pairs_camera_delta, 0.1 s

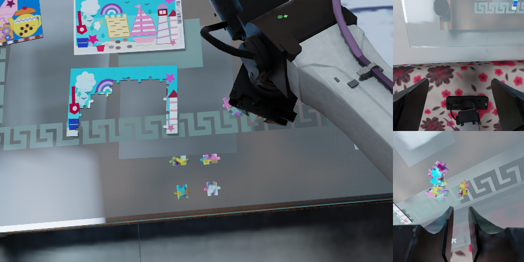R 83 -29 710, 10 6 99, 92 38 -11, 21. L -362 44 431, 0 -19 98, 100 -7 -2, 87. Camera 704, -3 -32 -95

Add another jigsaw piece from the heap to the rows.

R: position x=+9 y=-18 z=+8 rotation rx=+0.5 ry=+3.1 rz=+7.8 grip=-1 | L: position x=+0 y=+0 z=+0
